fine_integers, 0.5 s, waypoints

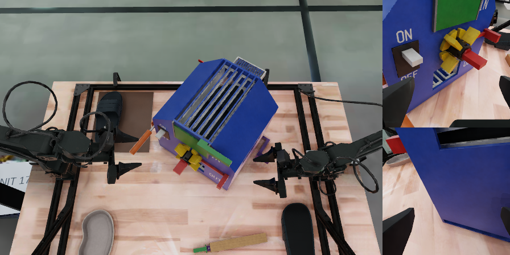R -25 -209 112, 3 94 -34, 96 -13 -27, 80. L 1 171 221, 15 -92 -36, -97 -21 11, 80. Camera -299 -2 1020, 43 1 -90, 1 -100 -1
-2470,-20860,11246,-16396,-11863,-8629,7980,98,17050,22129,16761,-12498,10404,7980

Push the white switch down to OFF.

-2470,-20860,11246,-16403,-11872,-8628,7980,4260,14777,22515,19640,-11635,12471,7980
